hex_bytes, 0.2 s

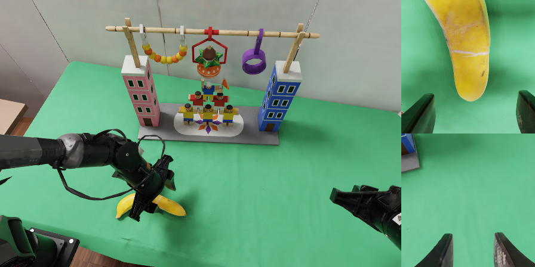R 301 468 146, 18 78 60, 95 2 -31, 29. L -91 657 196, 31 94 -13, 42 -1 91, 57. Camera 724, 0 86 51, 100 0 0

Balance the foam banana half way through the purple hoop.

800800800800800800B4D7FA8028597FD7F47FC6CF
